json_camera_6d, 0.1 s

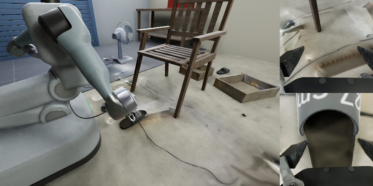R -79 233 1045, 14 77 62, 63 41 -66, 101. L -323 -138 1227, 77 39 51, 27 52 -81, 101. Camera 783, 0 -84 -54
{"right": {"position": [-0.079, 0.233, 1.045], "rotation": [0.762, -0.483, 0.431, 0.631, 0.409, -0.659], "gripper": 0.101}, "left": {"position": [-0.323, -0.138, 1.227], "rotation": [0.579, -0.760, -0.294, 0.272, 0.520, -0.809], "gripper": 0.101}}

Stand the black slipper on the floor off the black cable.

{"right": {"position": [-0.080, 0.231, 1.046], "rotation": [0.761, -0.485, 0.430, 0.633, 0.411, -0.656], "gripper": 0.101}, "left": {"position": [-0.323, -0.138, 1.227], "rotation": [0.579, -0.760, -0.294, 0.272, 0.520, -0.809], "gripper": 0.101}}
